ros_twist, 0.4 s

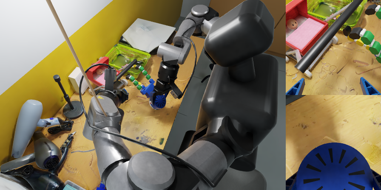R 278 -35 110, 2 26 -96, 38 89 25, 84. L 438 109 268, 36 -74 -56, -90 -44 0, 68. Camera 118 469 866, 27 -53 -81, -89 -45 0

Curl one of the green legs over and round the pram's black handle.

right_twist: {linear: {x: 0.057, y: -0.004, z: -0.002}, angular: {x: -0.01, y: -0.15, z: -0.01}}
right_gripper: {position: 0.043}
left_twist: {linear: {x: 0.001, y: -0.003, z: 0.001}, angular: {x: 0.00, y: 0.00, z: 0.00}}
left_gripper: {position: 0.069}
